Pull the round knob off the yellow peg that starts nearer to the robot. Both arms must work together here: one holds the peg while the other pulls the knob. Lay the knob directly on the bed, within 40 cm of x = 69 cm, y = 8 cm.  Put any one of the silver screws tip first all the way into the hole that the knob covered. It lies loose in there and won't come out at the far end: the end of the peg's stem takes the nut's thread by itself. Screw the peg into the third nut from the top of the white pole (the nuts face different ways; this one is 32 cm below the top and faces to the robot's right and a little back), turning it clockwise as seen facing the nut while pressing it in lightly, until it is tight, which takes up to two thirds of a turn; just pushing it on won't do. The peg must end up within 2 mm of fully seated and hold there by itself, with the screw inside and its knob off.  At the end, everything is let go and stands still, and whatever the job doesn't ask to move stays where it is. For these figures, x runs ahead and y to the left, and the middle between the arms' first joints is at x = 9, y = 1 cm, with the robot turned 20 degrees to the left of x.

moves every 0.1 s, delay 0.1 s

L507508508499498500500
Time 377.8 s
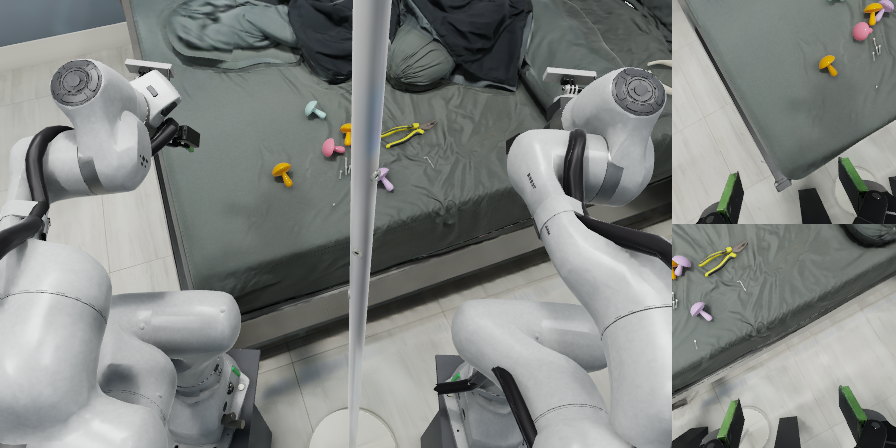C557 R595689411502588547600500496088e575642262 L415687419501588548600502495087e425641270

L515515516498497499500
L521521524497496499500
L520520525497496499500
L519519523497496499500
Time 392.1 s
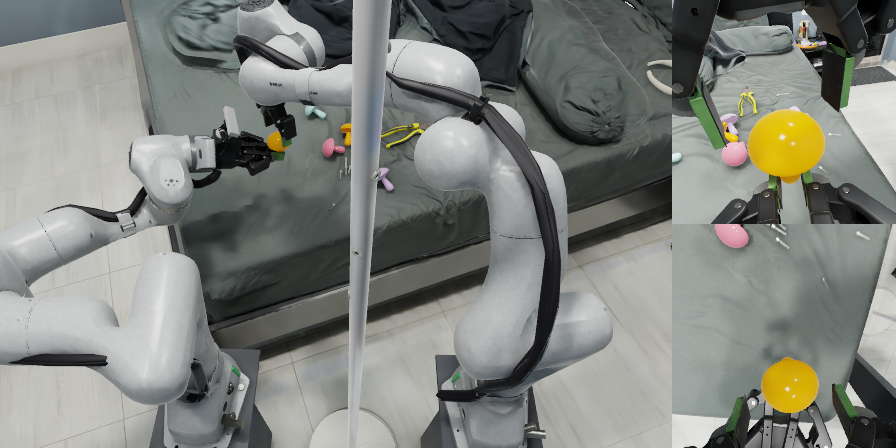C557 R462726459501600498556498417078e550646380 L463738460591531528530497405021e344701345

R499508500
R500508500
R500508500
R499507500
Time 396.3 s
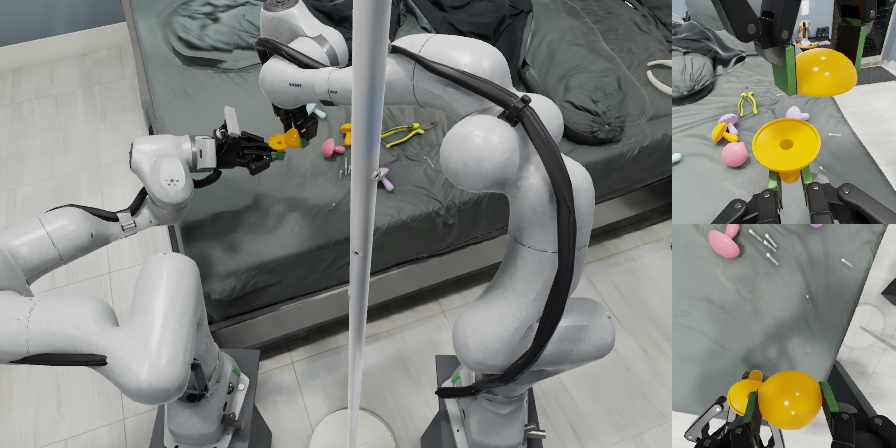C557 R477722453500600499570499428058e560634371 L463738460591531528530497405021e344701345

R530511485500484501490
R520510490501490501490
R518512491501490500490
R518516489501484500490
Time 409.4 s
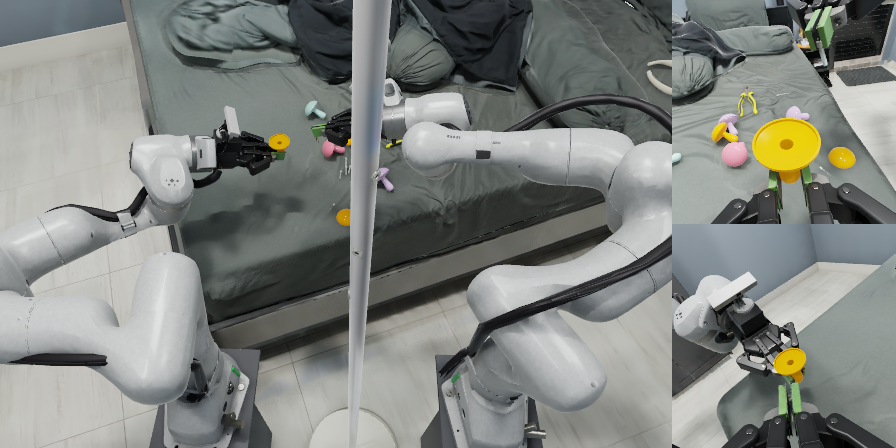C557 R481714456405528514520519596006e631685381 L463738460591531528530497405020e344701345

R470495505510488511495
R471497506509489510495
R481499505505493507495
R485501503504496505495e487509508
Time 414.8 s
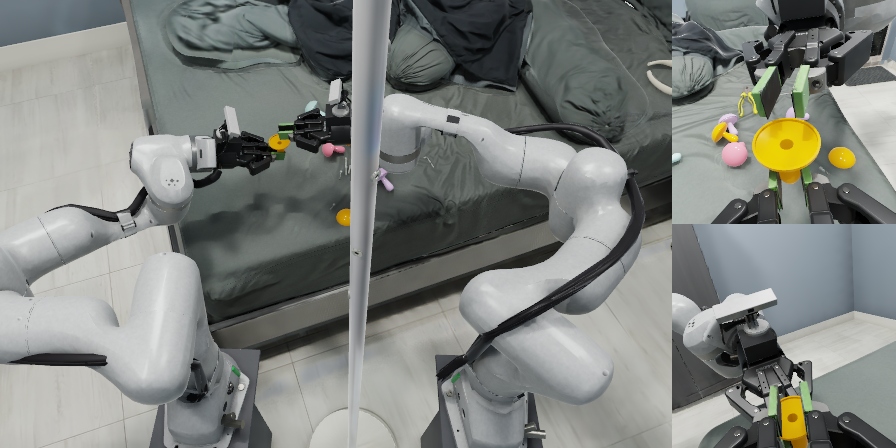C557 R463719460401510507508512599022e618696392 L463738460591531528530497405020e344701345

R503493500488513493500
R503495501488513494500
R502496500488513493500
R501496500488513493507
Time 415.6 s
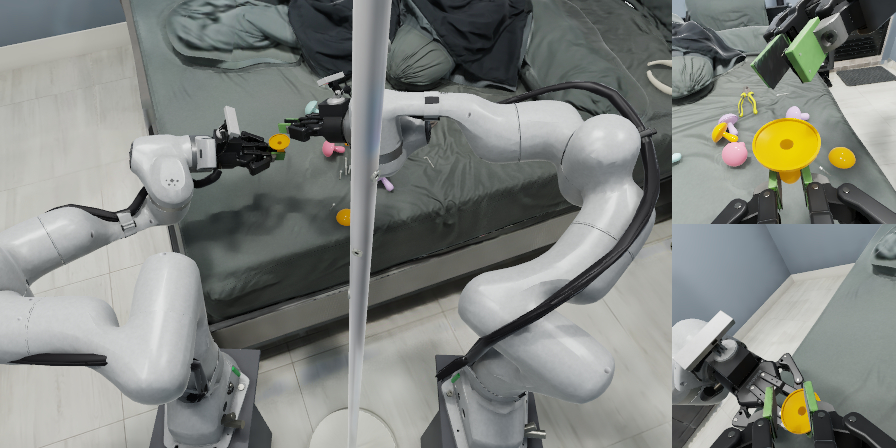C557 R466716461414536537550541576032e608665390 L463738460591531528530497405020e344701345

R500497501487513493500
R500498501488513493507
R501499502488513493500
R501499501488513494507
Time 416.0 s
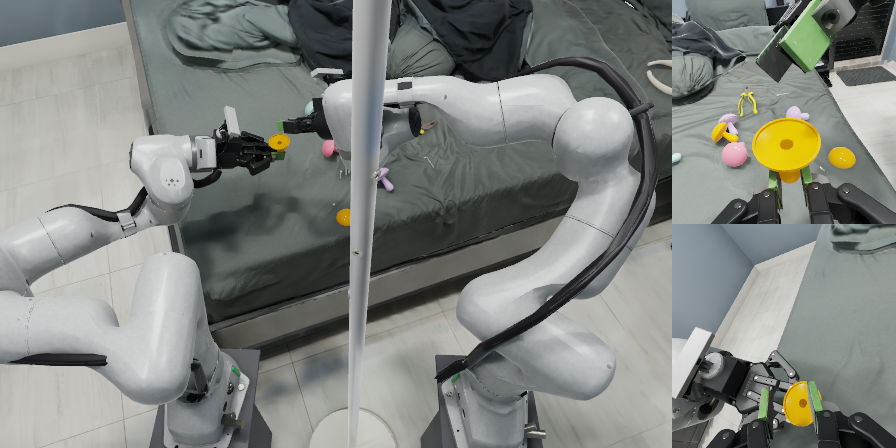C557 R466715461426550544567548557039e594646382 L463738460591531528530497405020e344701345

R500499501488513494500
R500499501487513493507e431438437
R498503501489511493500e426448431
R500499500492509495500e442466441
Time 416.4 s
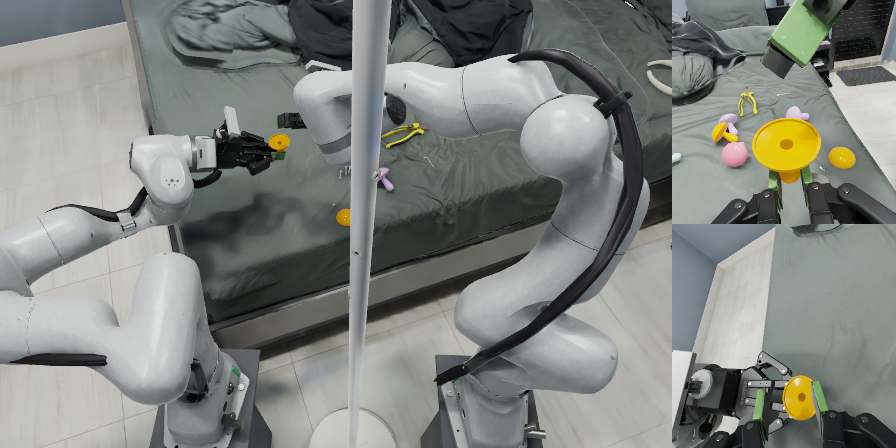C557 R466716460436562546577550540047e577631369 L463738460591531528530497405020e344701345

R500497502493508496500e457482457
R499495503494507498500
R502503502492507496500
R501499500494507497500
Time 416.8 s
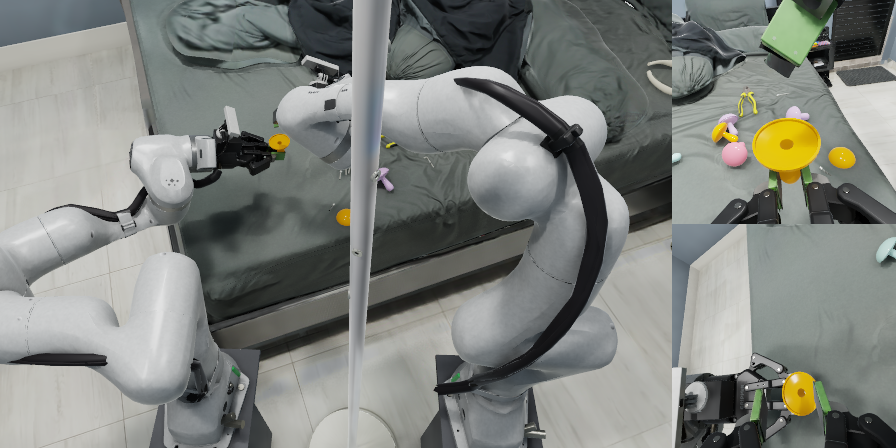C557 R466716461444569546583550526047e562623354 L463738460591531528530497405020e344701345

R499496499493507496507
R501498500495506497507
R501499500492509495505
R501497500490512495500
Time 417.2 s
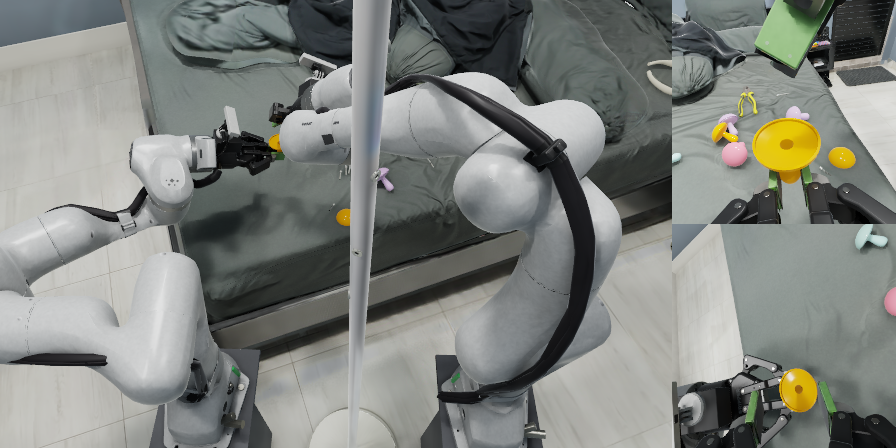C557 R466716461452576544587548513054e559623350 L463738460591531528530497405020e344701345

R500496500487514493500
R500496501488514493508
R499497502488513494508
R497499502488513494509
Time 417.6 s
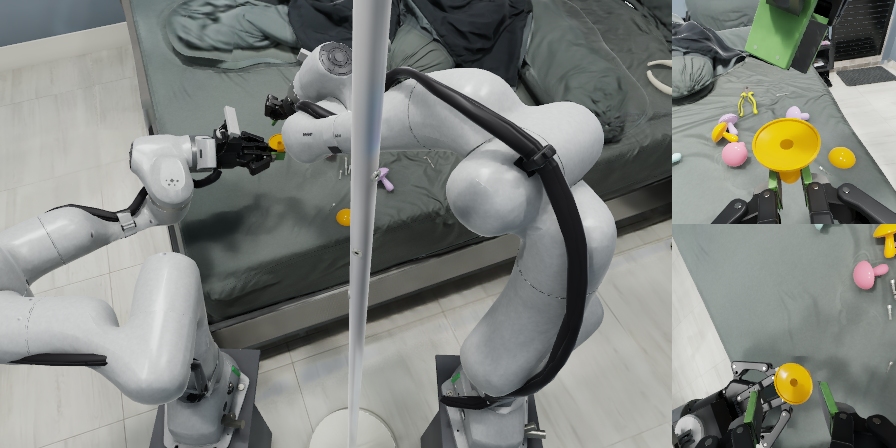C557 R467716460467587537591539487062e556623350 L463738460591531528530497405020e344701345

R496498502488513494500
R496497501489513493506
R497498501489513493500
R496499501488513494507
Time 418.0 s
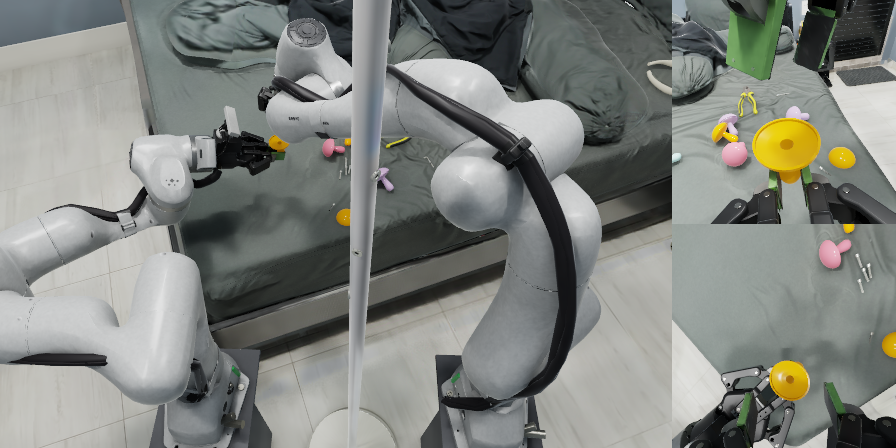C557 R466717460482595525589526463069e552627355 L463738460591531528530497405020e344701345

R495499501488513494500
R494499500488513494505
R492499500488513494500
R492500500489512495500
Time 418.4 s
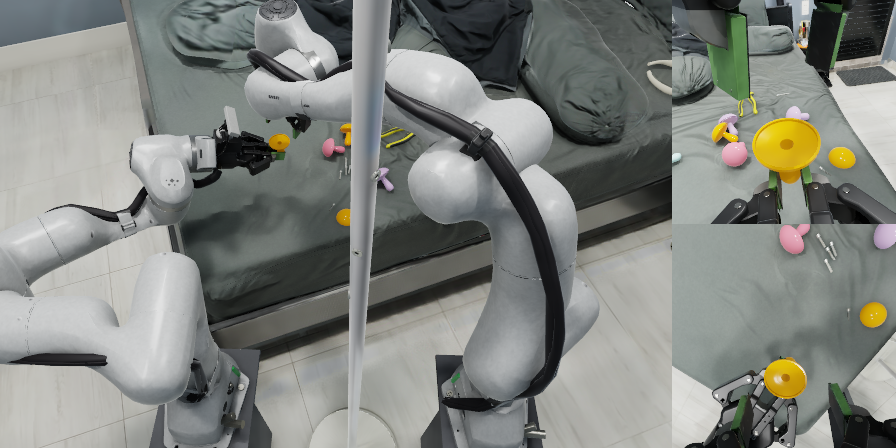C557 R465718459494599510582510443075e545633362 L463738460591531528530497405020e344701345

R492500501491510496500
R492499499492508497500
R495497499496504499500
R497496500
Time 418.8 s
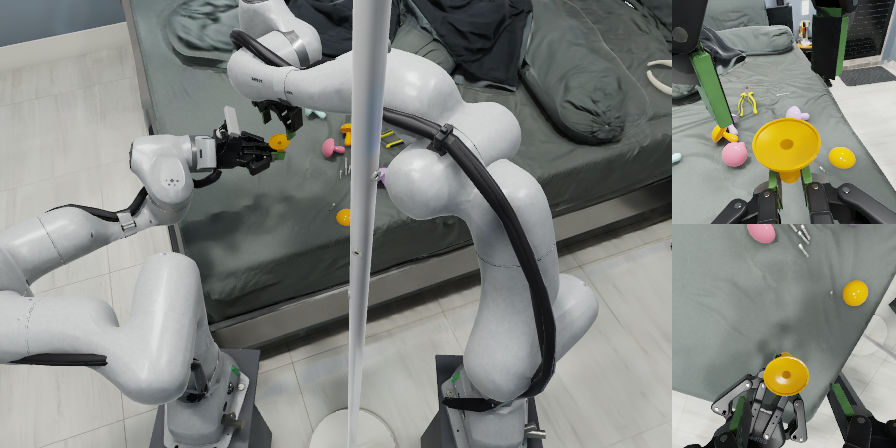C557 R463720460500600499575499434075e540640368 L463738460591531528530497405020e344701345

R499496499
R499496499
R499497500
R499497499
R499498499
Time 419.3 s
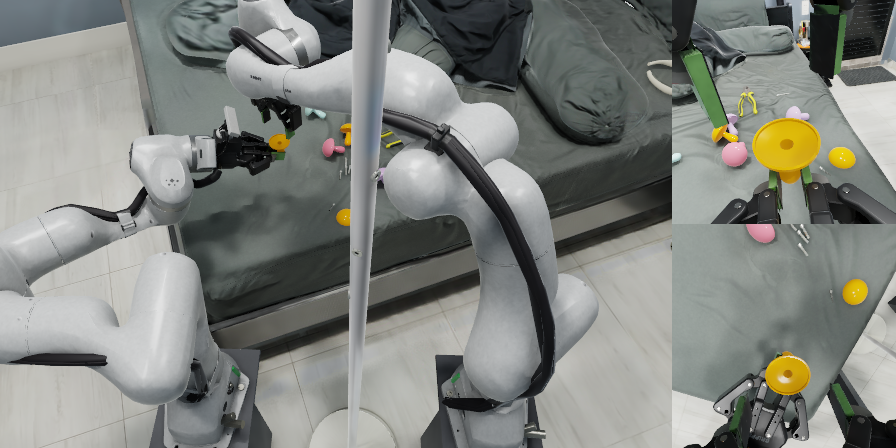C557 R462719460500600500575500434075e540640368 L463738460591531528530497405020e344701345

hold
hold
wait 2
R499505500
R499510500500501499500
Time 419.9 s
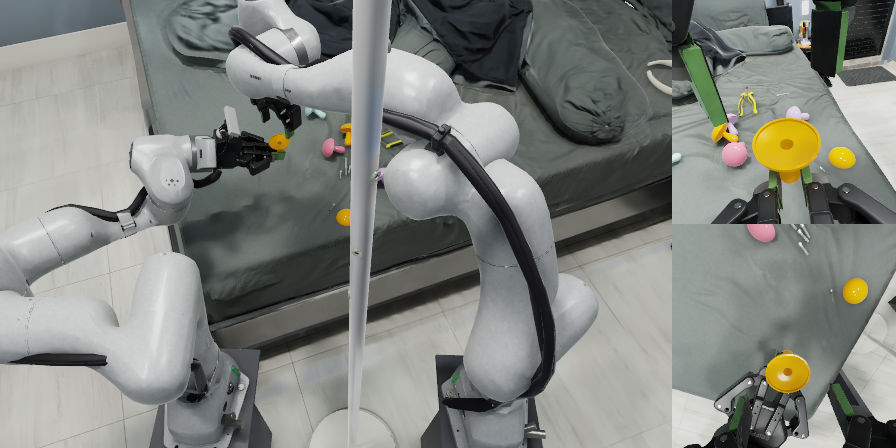C557 R462719459499600500575500434075e540641368 L463738460591531528530497405020e344701345

R499515500500502499493
R499515501501502499493
R500513501501501500495
R500507500
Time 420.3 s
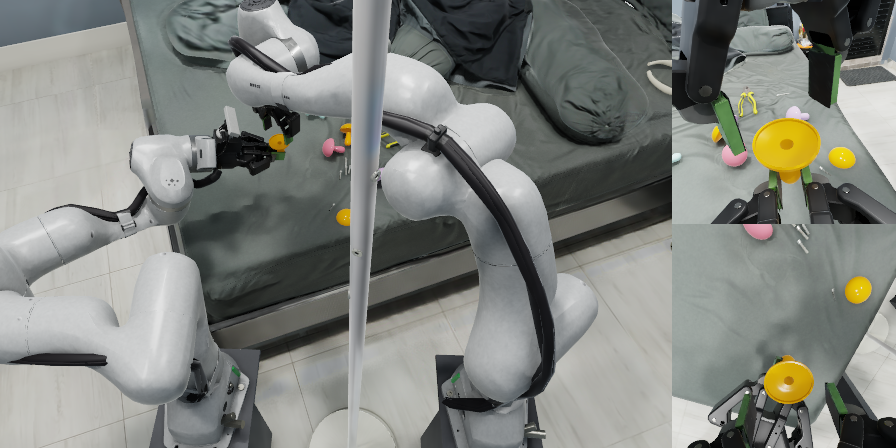C557 R462726459500600500574500433068e539641368 L463738460591531528530497405020e344701345

R500506500
R500506500
R500508501
R499508501
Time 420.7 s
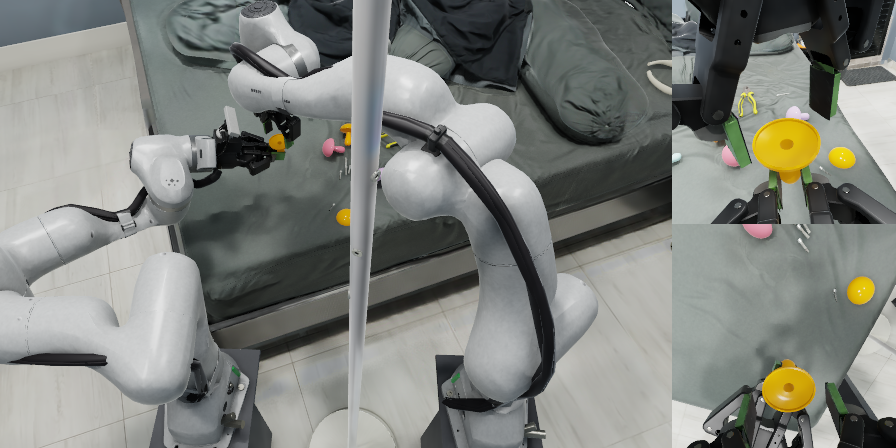C557 R462728459500600500574500433068e539641368 L463738460591531528530497405020e344701345

R500507501
R500506500
R500504501500501500460
R499501501500501500460
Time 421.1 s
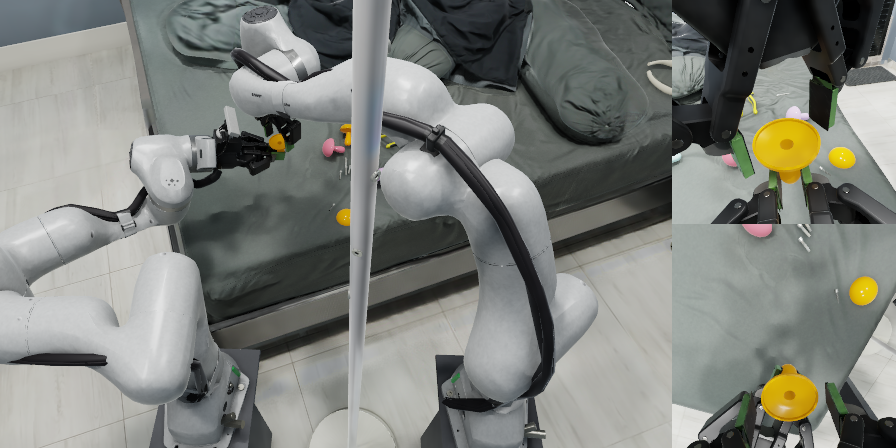C557 R462730459500600500574500432065e539642369 L463738460591531528530497405020e344701345

R499500501500500500460
R499500501500500500460
R499501500500500500460
R499501500500500500460
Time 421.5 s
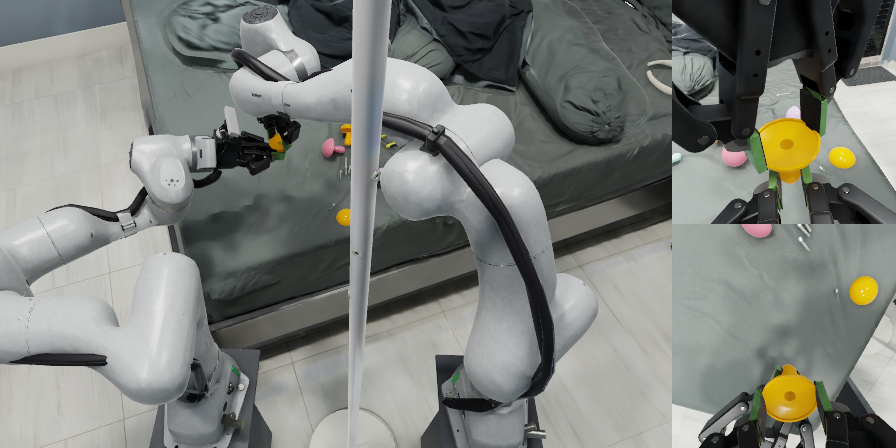C557 R462730459500600500573500432049e539642369 L463738460591531528530497405020e344701345

R499501500500500500460
R499500501
R500500500
hold
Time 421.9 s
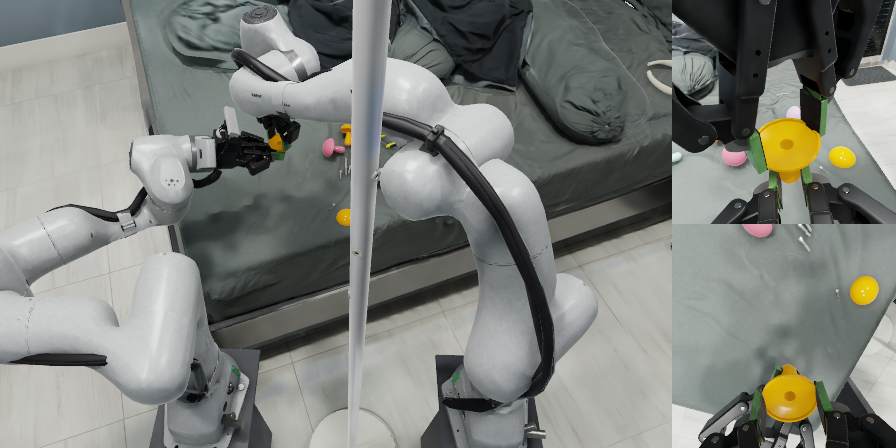C557 R462730459500600500573500432049e539642369 L463738460591531528531497405020e344701345

hold
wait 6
L500500500500500500517
L500500500500500500517
L500500500500500500517
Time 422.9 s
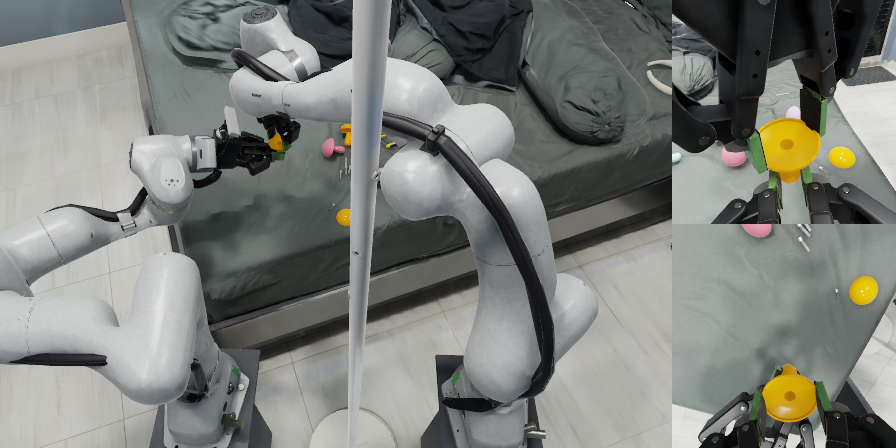C557 R462730459500600500573500432049e539642369 L464738460591531528530497405027e344701345

L498501501500500500509
L498502501
hold
hold
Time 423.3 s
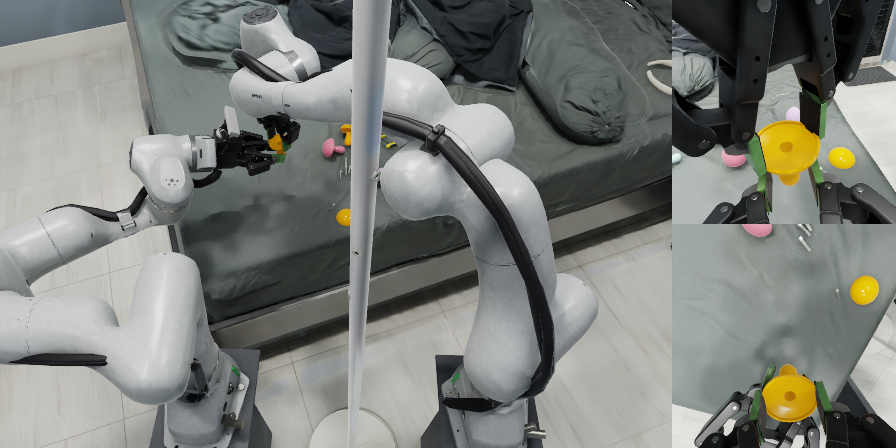C557 R462730459500600500573500432049e539641369 L464738460591531528530497405037e344701344

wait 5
R507493500501495500490 L493500498
R515485500502490500490 L487500496
R523477498503487501490 L480500493e497490482
R524476496504486502490 L479499492e497487481
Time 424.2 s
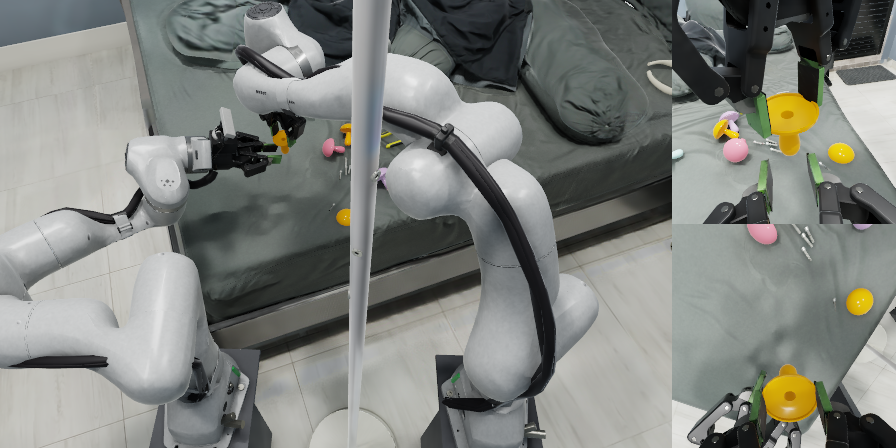C557 R467724459500600503582502442049e542638366 L459738459591530528530497405037e344701341

R518484496503489501490 L485499493
R518484494503489501490 L486499494500500501528
R520482493504487501490 L485499494500500500528
R521481492504489501490 L484500494500500500526e499489487
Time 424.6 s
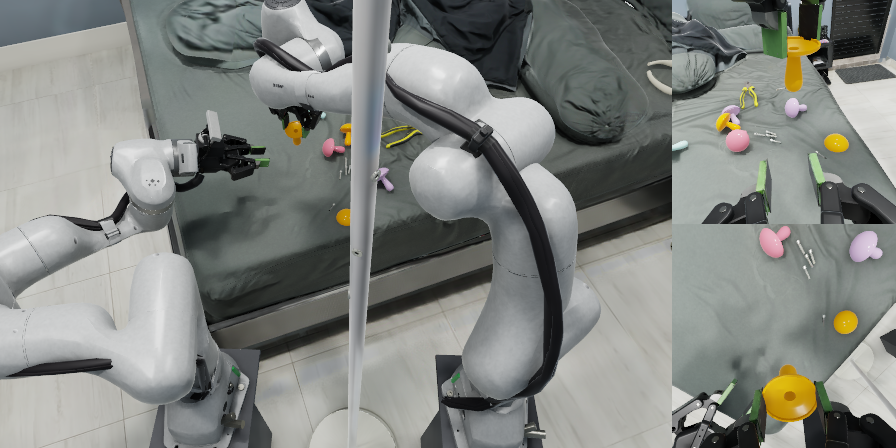C557 R476716457498600507591505459049e550630359 L452738457591531528531498405047e343697335

R521480489503489500490 L483499493500500500540e500486487
R519482489503486500490 L484500494500500501532
R520481490503488501490 L485499495500500501523
R522480488504489501490 L491500496500500500515
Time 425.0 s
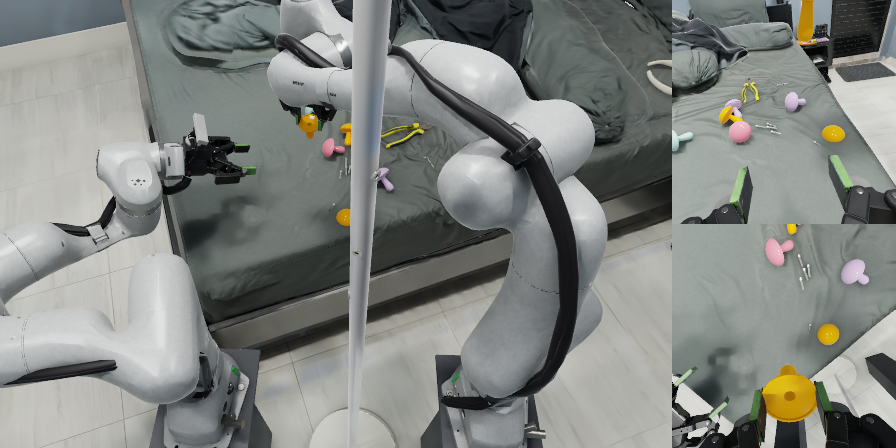C557 R485706453496599511597507476049e557623350 L445738454591531528531498405082e343694330

R519481486504488501490 L499499499500500499506e500491501
R519481486504488501490 L503499501e500488506
R520480485504488500490 L501501502
R520480484504488500490
